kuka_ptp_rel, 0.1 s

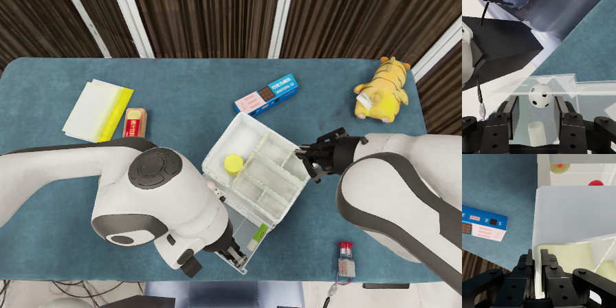R joints 45 -33 -43 -162 28 158 56, 432 -153 242, 34 54 -77, -85 53 0, 5. L joints 77 76 -101 -161 56 117 99, 217 -15 176, -27 -34 -90, 60 67 -43, 32. Camera 192 -17 845, 35 3 -94, 7 -100 -1

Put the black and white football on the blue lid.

R: GRIP(0.0)
L: PTP_REL {A1 -0.20, A2 0.05, A3 0.49, A4 0.00, A5 0.40, A6 0.06, A7 -0.17}
L: GRIP(31.6)
